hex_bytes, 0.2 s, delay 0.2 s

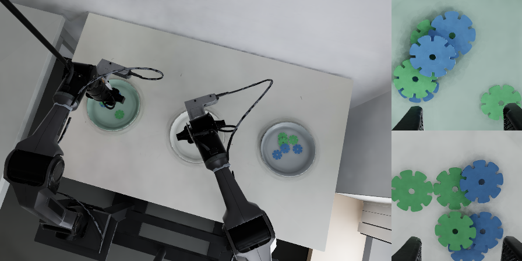R 4 908 141, -4 100 7, 96 2 30, 44. L -292 912 253, -1 100 -1, 93 1 -36, 43. Camera 986, -1 99 16, 100 1 0

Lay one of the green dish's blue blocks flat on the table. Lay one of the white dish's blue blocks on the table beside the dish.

87A82D8B68097F797F89D82979B89084480BA588BF
